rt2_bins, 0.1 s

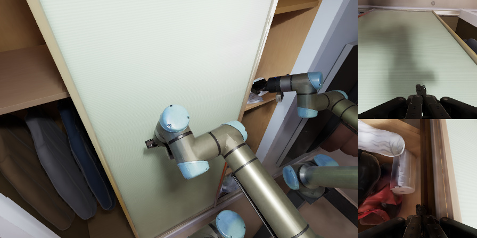R 449 -108 1468, 78 42 -46, -47 88 0, 0. L 339 443 1442, 50 0 -87, 0 100 0, 0. Camera -155 615 2063, 64 -34 -69, -47 -88 0

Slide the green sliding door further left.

0 128 134 128 128 128 128 255 128 128 128 128 128 128 255
